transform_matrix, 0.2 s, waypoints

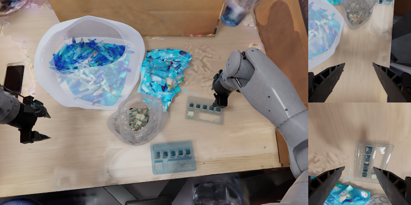R 446 -300 65, 7 13 -99, -98 20 -4, 70. L 349 293 163, 2 -23 -97, -100 -9 1, 70. Camera 94 -31 848, 41 -4 -91, -10 -99 0
right matrix: -0.193 -0.979 0.066 0.446 -0.971 0.200 0.135 -0.300 -0.145 -0.038 -0.989 0.065; gripper: 0.070
left matrix: 0.090 -0.996 0.016 0.349 -0.968 -0.091 -0.233 0.293 0.234 0.005 -0.972 0.163; gripper: 0.070

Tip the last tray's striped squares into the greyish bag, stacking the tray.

right matrix: -0.219 -0.974 0.062 0.443 -0.964 0.226 0.143 -0.301 -0.153 -0.028 -0.988 0.059; gripper: 0.069
left matrix: 0.088 -0.996 0.018 0.349 -0.968 -0.090 -0.234 0.293 0.235 0.003 -0.972 0.163
